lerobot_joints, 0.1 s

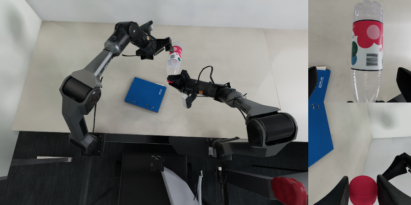R joints 14 90 -30 -71 -55 -49, 276 -58 187, 36 87 -33, 22 27 94, 31. L joints -29 113 -103 -28 60 -22, 390 -11 227, 16 -55 -82, 0 -83 56, 98. Camera -41 15 878, 29 0 -96, 3 -100 1
{"right_j1.pos": 13.7, "right_j2.pos": 89.6, "right_j3.pos": -30.2, "right_j4.pos": -70.6, "right_j5.pos": -54.7, "right_j6.pos": -48.8, "right_grip.pos": 31, "left_j1.pos": -29.3, "left_j2.pos": 113.4, "left_j3.pos": -102.9, "left_j4.pos": -28.4, "left_j5.pos": 60.3, "left_j6.pos": -21.8, "left_grip.pos": 99}

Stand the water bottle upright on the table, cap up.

{"right_j1.pos": 6.1, "right_j2.pos": 85.2, "right_j3.pos": -29.3, "right_j4.pos": -76.2, "right_j5.pos": -57.4, "right_j6.pos": -37.9, "right_grip.pos": 21, "left_j1.pos": -31.0, "left_j2.pos": 113.6, "left_j3.pos": -100.3, "left_j4.pos": -24.4, "left_j5.pos": 60.5, "left_j6.pos": -24.6, "left_grip.pos": 100}
